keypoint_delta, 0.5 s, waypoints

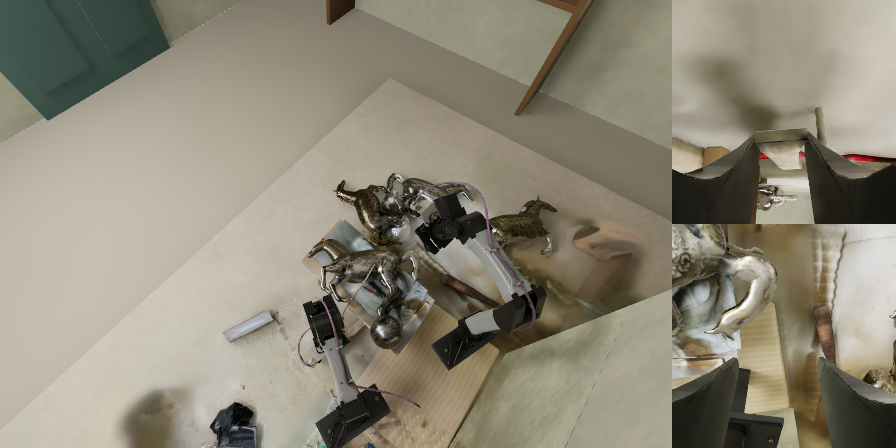R 325 1050 521, -25 90 36, 72 -7 69, 60. L 35 1473 297, 25 96 15, -61 3 80, 33. Camera 1257, 0 87 49, 100 0 0

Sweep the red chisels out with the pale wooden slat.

R500500500497500497504500503 L454491446516498478474501530
